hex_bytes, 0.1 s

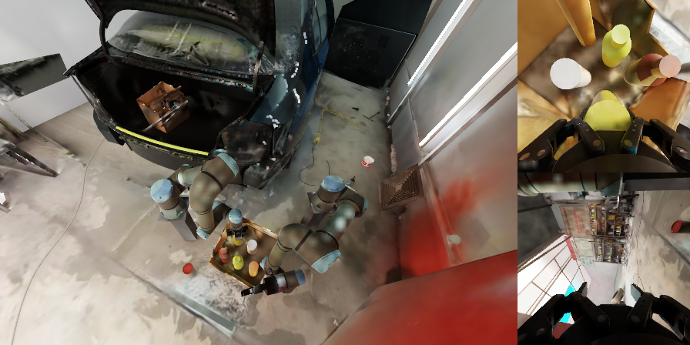R -35 1031 101, -96 -13 -25, -15 99 4, 87. L -91 1263 467, 0 100 0, -98 0 -22, 79. Camera 1508, 3 77 63, 100 -4 0

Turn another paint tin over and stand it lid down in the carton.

8008008008008008000008008008008007FE8088ED
